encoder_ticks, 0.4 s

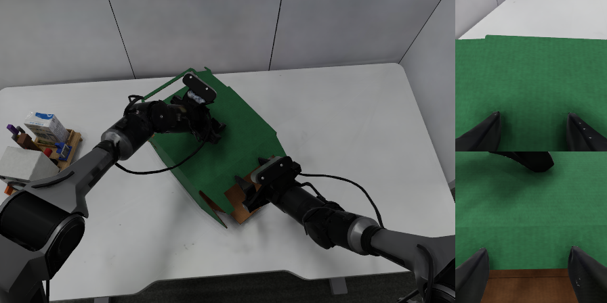R joints 35 92 -30 -1 -28 -1, 321 -81 128, 71 52 -47, 59 -81 0, 60. L joints -25 119 -92 -30 31 44, 454 -2 137, 42 -52 -74, -78 -63 1, 50. Camera 12 -15 845, 45 -2 -89, -5 -100 0
2442,3091,1704,2034,1732,2035,60,1760,3402,1006,1708,2398,2548,50

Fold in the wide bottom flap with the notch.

2447,3159,1641,2052,1771,2021,60,1768,3408,1015,1718,2417,2552,50
